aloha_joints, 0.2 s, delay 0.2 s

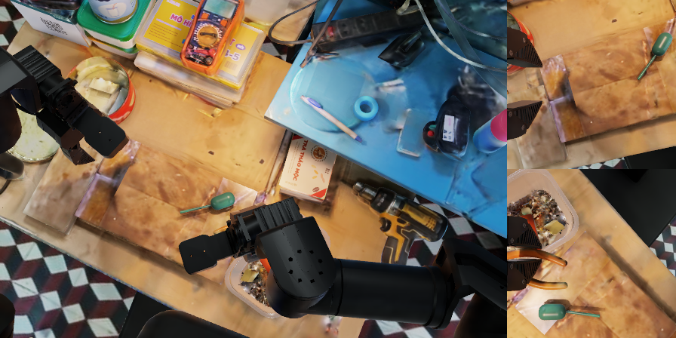R joints -57 -24 96 -125 26 64 81, 250 42 145, -7 9 -99, 77 64 1, 14. L joints -42 87 -60 -124 -8 19 -73, 321 361 198, 0 0 -100, -94 35 0, 43. Camera 159 -6 1108, 23 9 -97, 34 -94 0
[-0.738, 1.527, -1.051, -2.168, -0.146, 0.324, -1.277, 0.40, -0.987, -0.412, 1.675, -2.187, 0.445, 1.125, 1.409, 0.13]

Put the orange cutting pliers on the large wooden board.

[-0.738, 1.527, -1.051, -2.168, -0.146, 0.324, -1.277, 0.40, -0.992, -0.301, 1.708, -2.117, 0.461, 1.172, 1.417, 0.00]
